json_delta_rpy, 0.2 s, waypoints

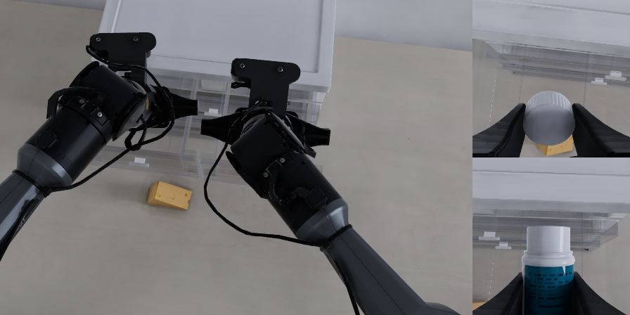R 413 -11 215, 53 2 -85, 4 -100 0, 31. L 416 164 215, 42 6 -91, 12 -99 -2, 34. Camera 99 -13 882, 36 5 -93, 14 -99 0

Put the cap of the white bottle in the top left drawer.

{"right": {"position": {"x": 0.7, "y": -4.1, "z": -13.3}, "rotation": {"roll": -0.6, "pitch": 2.5, "yaw": -0.1}, "grip": 0.20}, "left": {"position": {"x": 4.3, "y": 2.2, "z": -15.8}, "rotation": {"roll": -0.1, "pitch": 1.9, "yaw": -0.5}, "grip": 0.23}}
